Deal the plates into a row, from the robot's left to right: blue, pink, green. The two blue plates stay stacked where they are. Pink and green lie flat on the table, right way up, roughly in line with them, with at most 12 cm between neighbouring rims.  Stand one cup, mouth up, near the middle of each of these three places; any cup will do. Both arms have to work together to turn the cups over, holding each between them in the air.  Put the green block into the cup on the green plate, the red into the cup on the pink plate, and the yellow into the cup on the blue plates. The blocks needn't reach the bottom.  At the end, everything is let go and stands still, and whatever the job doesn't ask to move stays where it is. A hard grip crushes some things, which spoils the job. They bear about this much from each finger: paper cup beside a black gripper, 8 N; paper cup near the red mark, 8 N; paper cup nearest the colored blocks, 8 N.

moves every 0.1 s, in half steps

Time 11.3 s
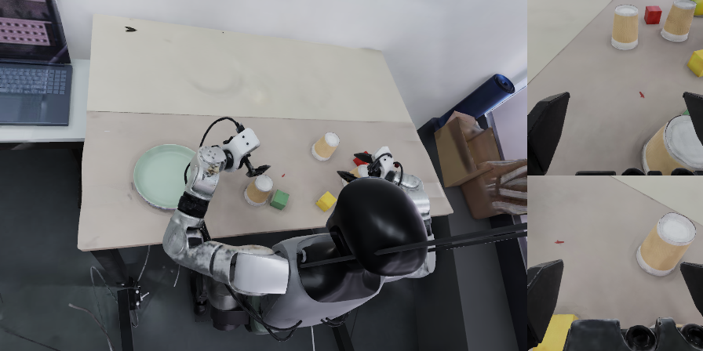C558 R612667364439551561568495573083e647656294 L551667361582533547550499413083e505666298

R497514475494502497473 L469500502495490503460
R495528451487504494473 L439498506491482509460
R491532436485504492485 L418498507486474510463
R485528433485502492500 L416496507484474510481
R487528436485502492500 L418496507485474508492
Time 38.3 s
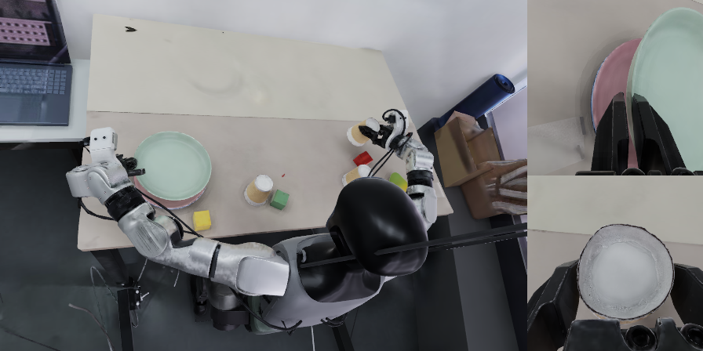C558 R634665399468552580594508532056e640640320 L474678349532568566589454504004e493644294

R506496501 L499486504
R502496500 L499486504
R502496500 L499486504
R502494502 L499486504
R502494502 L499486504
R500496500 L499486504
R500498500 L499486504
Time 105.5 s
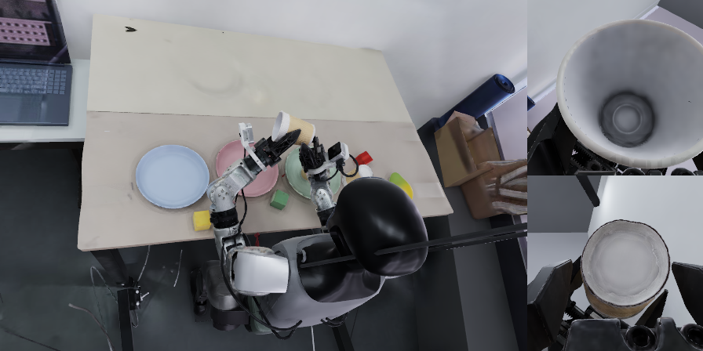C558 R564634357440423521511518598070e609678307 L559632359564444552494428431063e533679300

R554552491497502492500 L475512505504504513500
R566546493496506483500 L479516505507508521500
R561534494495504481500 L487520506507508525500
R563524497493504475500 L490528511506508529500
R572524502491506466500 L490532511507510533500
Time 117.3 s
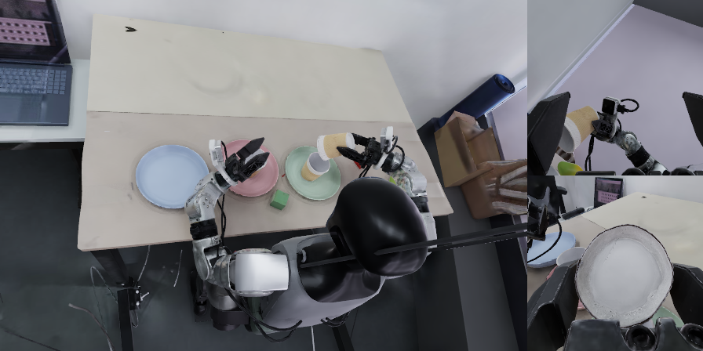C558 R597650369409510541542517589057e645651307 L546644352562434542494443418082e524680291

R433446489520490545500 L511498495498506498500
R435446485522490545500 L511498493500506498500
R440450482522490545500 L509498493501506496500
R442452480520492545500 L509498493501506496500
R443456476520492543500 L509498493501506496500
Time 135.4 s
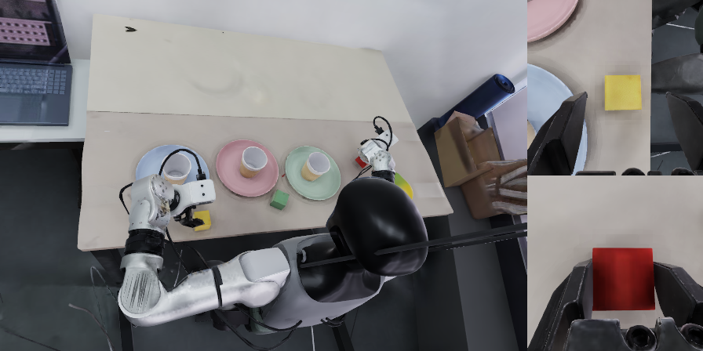C558 R650688388554575539561498421039e628654325 L516678320561578513522499402057e491640269

R471446502502480502490 Le500482500
R452454499499464504490 Le500478500
R439458500499454504490
R437472499499452504490 L501496504503496496500
R437482499500452502490
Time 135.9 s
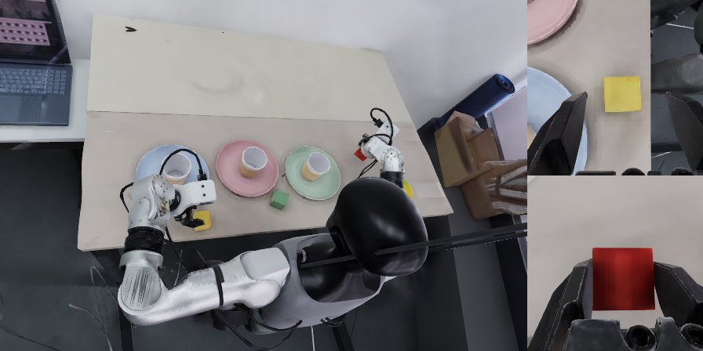C558 R641679388542575552579498439039e632653323 L516678320561578513521499402057e491637269

R438482497500452502490
R436484497498450502490
R436488495498450502490 Le500484502
R438490495498450502490 Le500482502
R436488495497452504490
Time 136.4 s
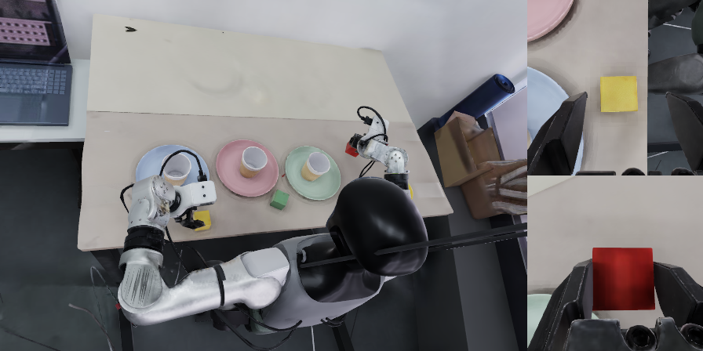C558 R629675388521575563595498470039e634652322 L516679319562578512522498402057e491635269

R436488495498452502490e497492508 L499496506
R434486495497450504490e497488510
R440484496500452502490
R444482496498454502490
R442488494498454500490
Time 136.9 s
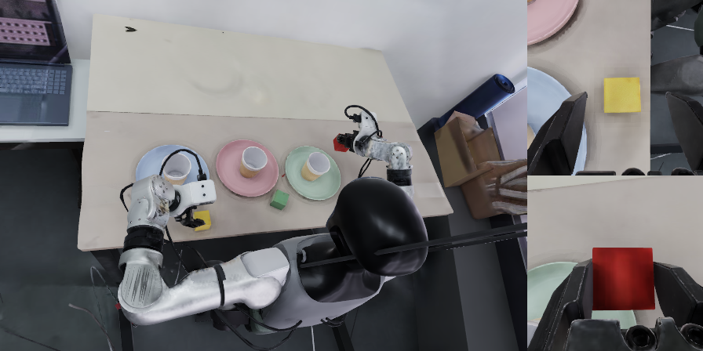C558 R617672388498575566600500503039e634649324 L516678320562577513522499402057e491635269

R445490492498454500490
R443490490498454500490
R441488488498454500490 Le500488502
R436492483498454500490e503468506 Le500486502
R434494479498454500490e501470506
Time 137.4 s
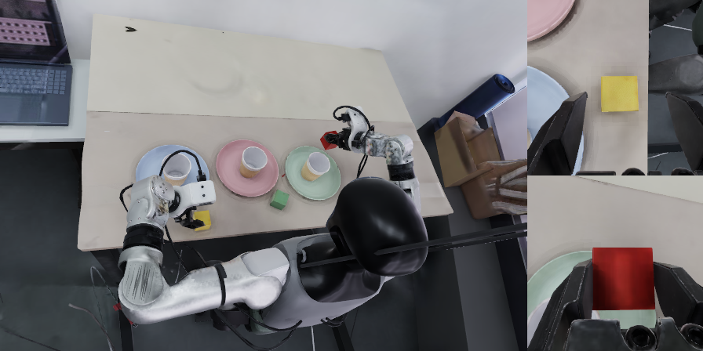C558 R602668386474575560591500541039e634642326 L516679319562577512522498403057e491633269

R427494474498454502490 L499494504
R422496469498454502490
R424494467500456500490
R422494463500456502490
R443498472500470502490
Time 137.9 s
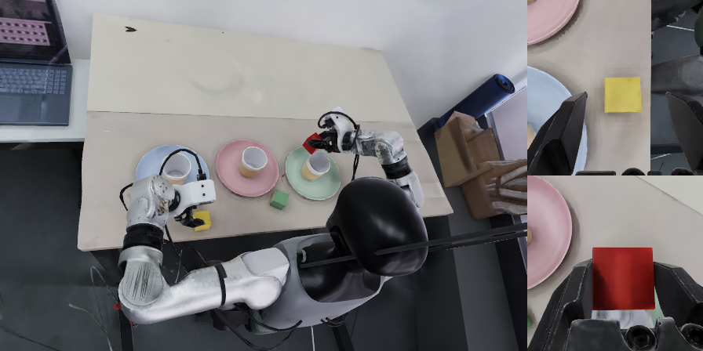C558 R587667378456576547573500569039e632639328 L516678320562577513522499403057e491633269

R443496472500472502490
R434494469499468504490
R443492474499472504490
R443494472500470502490
R434494469500466502490
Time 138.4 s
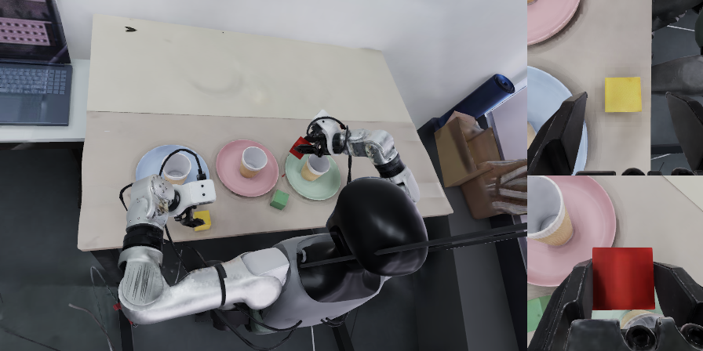C558 R575667372446576536556500583039e629638330 L516678320562577514522499403057e491633269

R441494472500472502490
R449496475500474502490
R453496477499476504490 Le501490504
R451494477499476504490 Le501488504
R458494480499480504490
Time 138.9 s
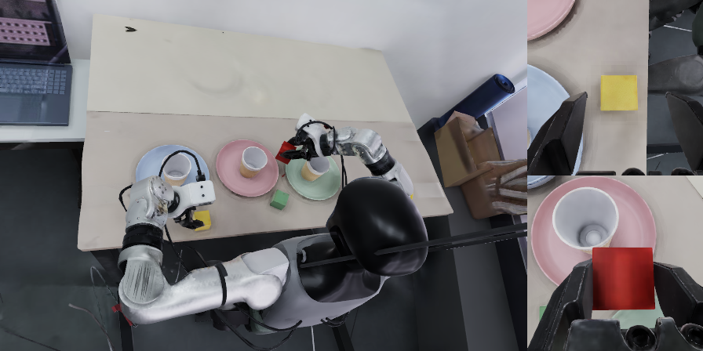C558 R564666366440576524538501593039e624637333 L516678319562577513523498403057e491632269

R466494485500484502490 L501496504
R471494490500488502490
R473494490499490504490
R478494495499492504490
R478494495499492504490
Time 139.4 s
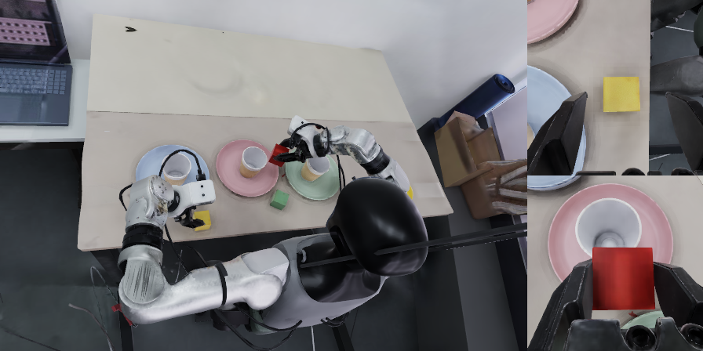C558 R559666363438576518529501596039e621636334 L516678319562577513523499403057e491632269

R480492495500492502490
R480494495499492504490
R484494498
R488494500
R492494501
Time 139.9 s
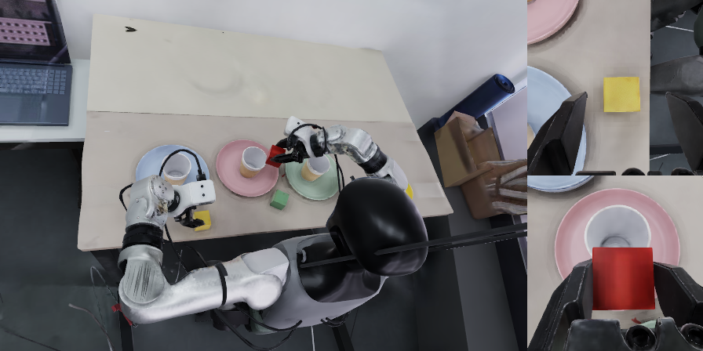C558 R557666362437576515525501597039e620636335 L516678319562577513522499403057e491632270

R494492503
R494492503
R494494503
R494492503
R494492503
R494494503
R494494503
R494494503
R494492503
R494492501
R496494501
R496494501
R496494501
R496492501
R496494501
R496494501
R496492501
R496494501
R496494501
R496494501
R496494501
R496494501
R496494501
R477494507 L501518504
R460496511 L505536507500498500500
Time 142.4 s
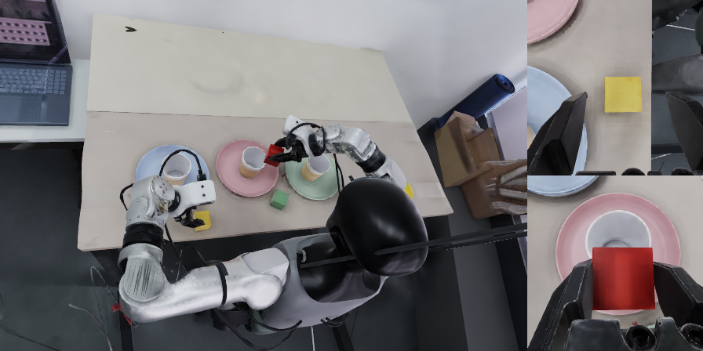C558 R554666362436575514524502597039e618636335 L516680320561578513522499402057e491631271

R445504517 L507552507
R443514520 L507558505499494496500
R463528517 L506556499497496495500
R488536514 L503554490495494495500
R501542508 L501558476488496498500
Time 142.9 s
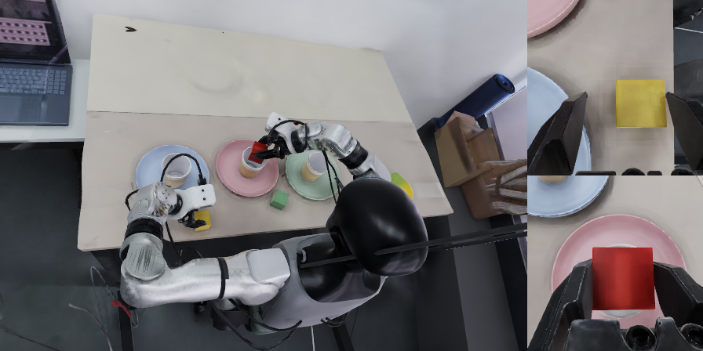C558 R546670364436575515525502597039e610638337 L518690323563576517524501403057e491633275

R498544502 L498546484492498503500
R498538502 L499526494
R498534500 L497514495
R500520500 L498504498498500502464
R500510500 L500502498498500500464
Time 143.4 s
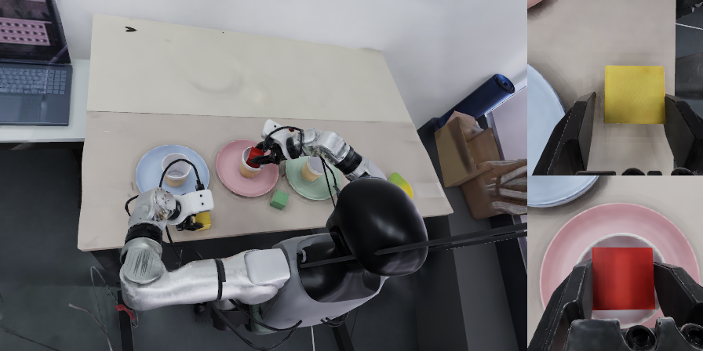C558 R546677364436575515525502597039e610642336 L517694321562577516526499403042e491637275

R498504500 L500502498498502500477
L500502500498502500482
L500502500500500500482
L500502498500500500482
R500502498500500498514
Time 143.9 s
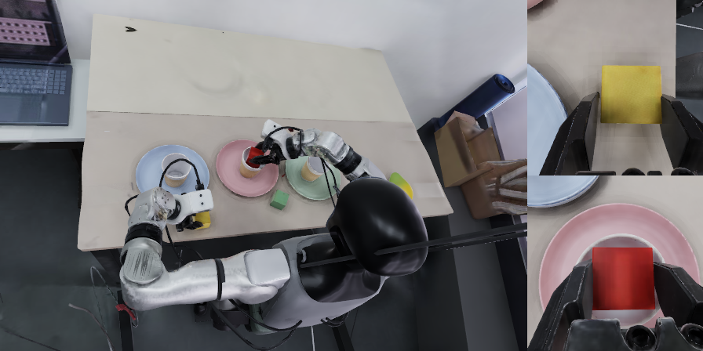C558 R546677365436575515525502597040e610642336 L517694322562577516525500403039e491637275

R500502498500500498506
hold
hold
hold
hold
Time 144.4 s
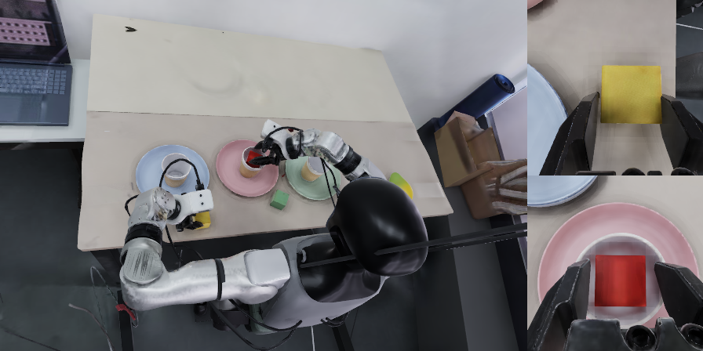C558 R546677365436575516525501597045e610642336 L517694322562577516525500403039e491636275

hold
L500470498
L500440498
L507444507
L517422535515500492490
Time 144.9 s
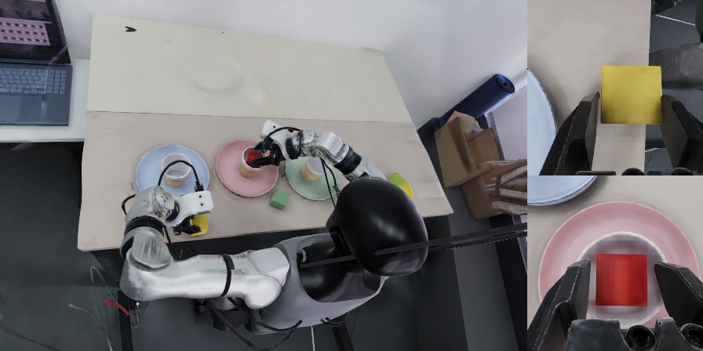C558 R546677364437576515525501597045e610642336 L517689318561579510525493403039e492627276

L511410536517498492490
L498410516508498501490
L484406528509494505490
L474414529506484503490
L470424530504482501490
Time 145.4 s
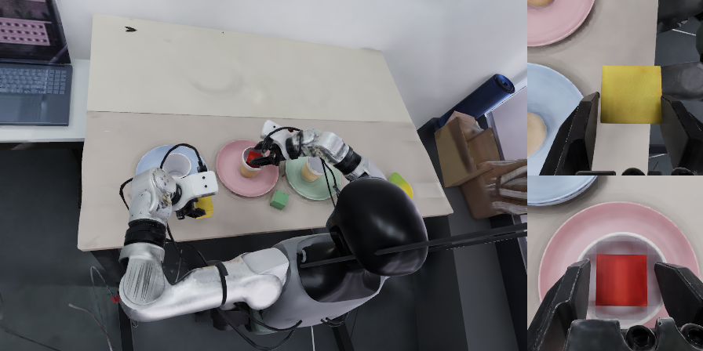C558 R546677364437576515525501597045e610642336 L515672322560578516529497404039e491631270

L460438543504472499490
L448452551504466499490
L458468541504472499490
L454478542506470497490
L449488547505466497490
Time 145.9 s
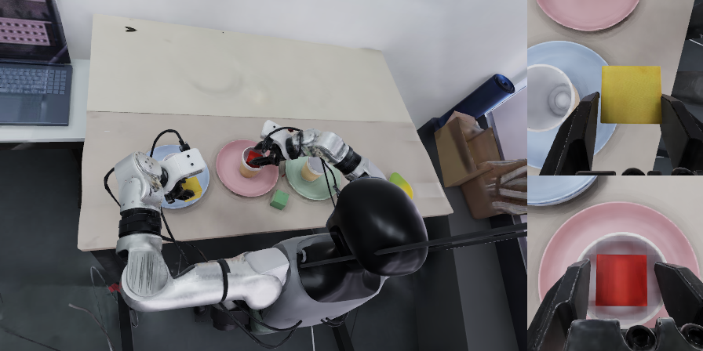C558 R546677364437576515525501597045e610642336 L506666330555579527548497412039e492628274

L458490541505472497490
L461490537506474497490
L465490536506476497490
L465490537506476499490
L470490530506478497490
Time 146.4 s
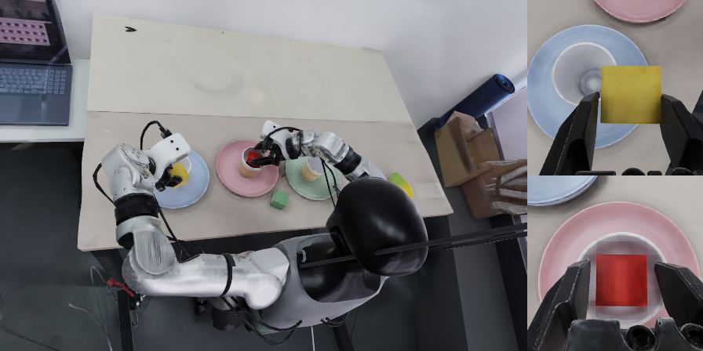C558 R546677364437576515525501597045e610642336 L498666337549579537563497422039e493623279

L472490524506482497490
L479490523506486497490
L481490520506488499490
L483490520506488497490
L483490518506488497490
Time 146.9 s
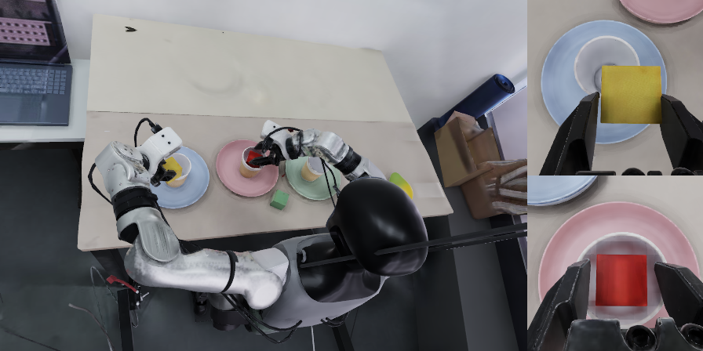C558 R546677364437576515525501597045e610642336 L494666340546579541570497428039e494621282

L483490518506488499490
L486488516506490499490
L490488513504494499490
L493490509504496499490
L495488507506498499490
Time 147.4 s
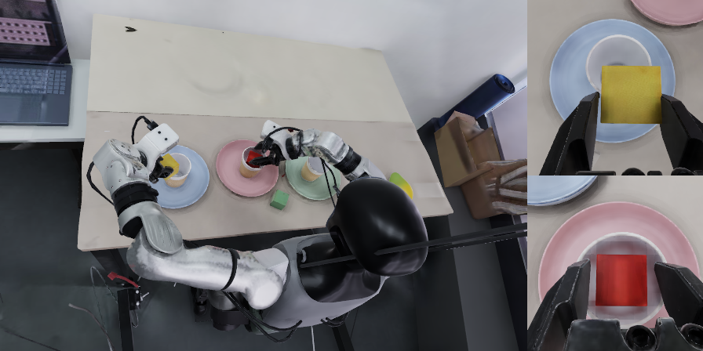C558 R546677364437576515525501597045e610642336 L493666342544579543572497431039e494621284

L495490507506498499490
L495490505506498499490
L495490505506498499490
L495490505506498499490
L497488508506498499490
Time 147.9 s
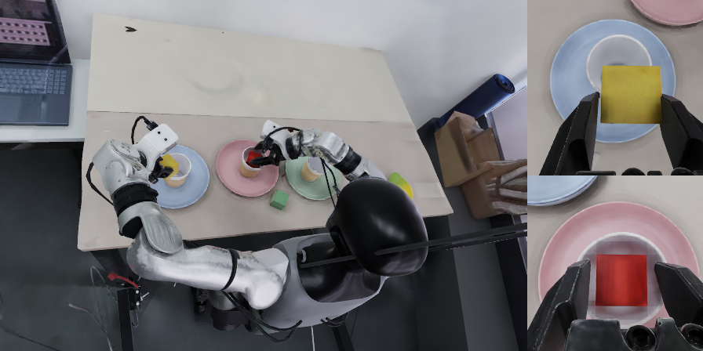C558 R546677364437576515525501597045e610642336 L492666342544579543572498431039e494621284

L497488508506498499490
L495490505504498499490
L495490505
L495490507506496499490
L497488506506496499490
L497490506506498499490
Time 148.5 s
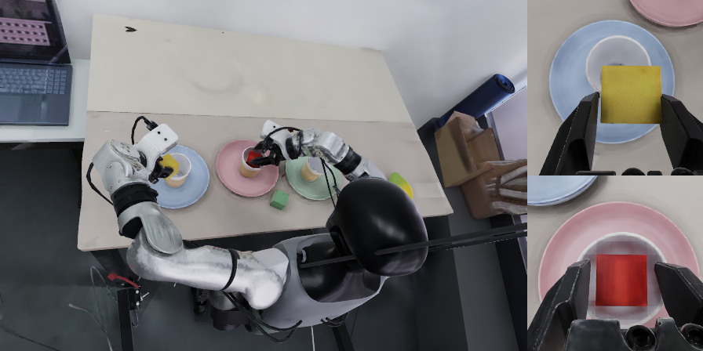C558 R546677364437576515525501597045e610642336 L493666342544579543573497431039e494621284

L495490505
L495490507
L495490507
L495490505
L495490505
L495490505
L495490505
L495490505
L495490505
L495490505
L495490505
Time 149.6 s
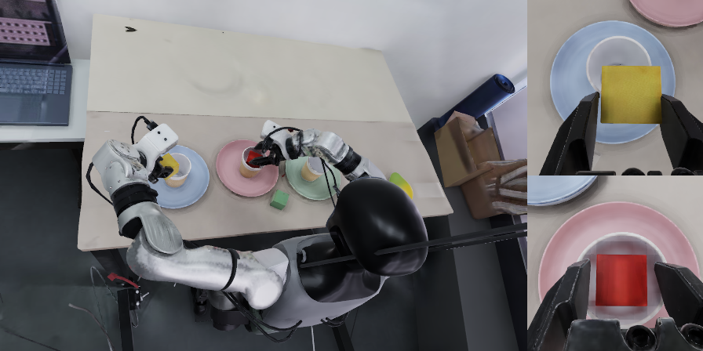C558 R546677364437576515525501597045e610642336 L492666342544578544573498431039e494621284

L495490505
L497492504
L499496504
L500496502
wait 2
R500480500 L512500516
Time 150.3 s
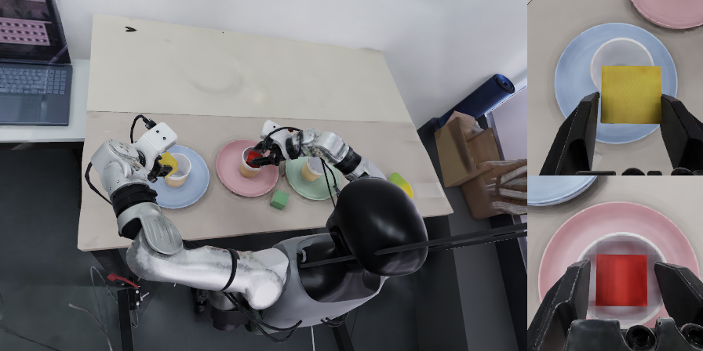C558 R546677365437576516525501597045e611642336 L492665343544578545573499432039e495621284

R500462500 L524502528
R521458483500494502512 L533512537
R543466466497488504512 L535520537
R557488449497486504507 L527522526
R557510439497486504500 L512518514
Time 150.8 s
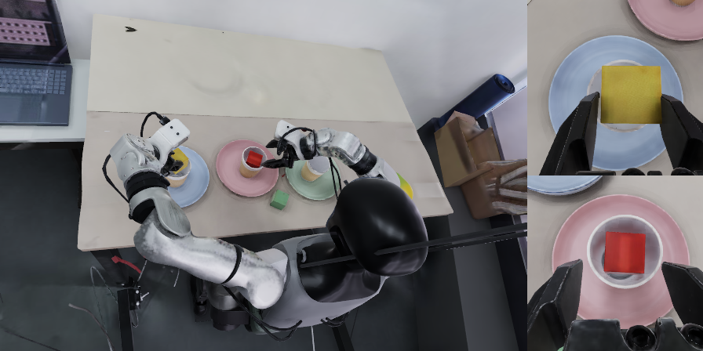C558 R553671360436576513520500598056e618639335 L498669349543579544573498431039e497619290

R553520437497488504500 L503520505
R553516441499498504500 L503522505
R548512446501506504500 L501518504
R541510449501510504500 L499514504
R536510461500510502500 L499512504
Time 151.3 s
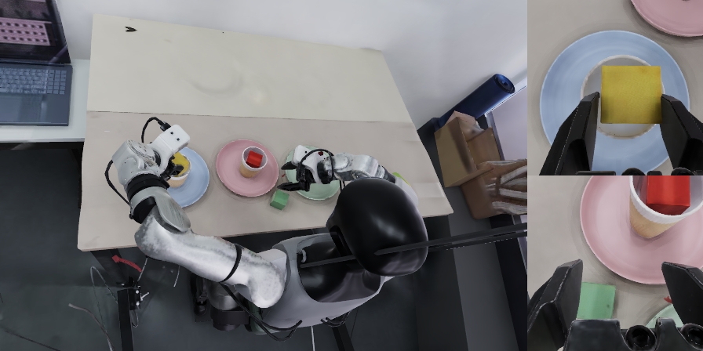C558 R565676348435575514521500598056e632643327 L498674349544578544572498431039e497621291

R529506468499510504500 L499510504
R526506475500510502500 L499508504e494512497
R519504478497510504500 L497506504e495514495
R514504484498508502500 L496504501
R514504486498508502500 L495496505
